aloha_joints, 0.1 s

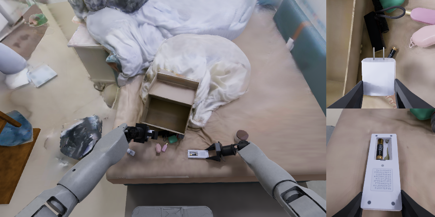R joints -15 -25 31 39 2 38 65, 447 -209 15, -1 85 -53, 100 1 1, 46. L joints 13 32 -41 -77 -34 3 40, 545 145 99, 34 -40 -85, -90 12 -42, 39. Torso joints -351. Base. Camera 161 61 976, 54 -1 -84, 0 -100 0
[0.223, 0.554, -0.723, -1.336, -0.602, 0.053, 0.698, 0.43, -0.253, -0.429, 0.537, 0.673, 0.028, 0.655, 1.139, 0.51, -0.351, 0.000, 0.000, 0.000]

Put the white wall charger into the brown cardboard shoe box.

[0.133, 0.547, -0.642, -1.433, -0.508, 0.207, 0.674, 0.32, -0.253, -0.429, 0.537, 0.673, 0.028, 0.655, 1.139, 0.36, -0.351, 0.000, 0.000, 0.000]
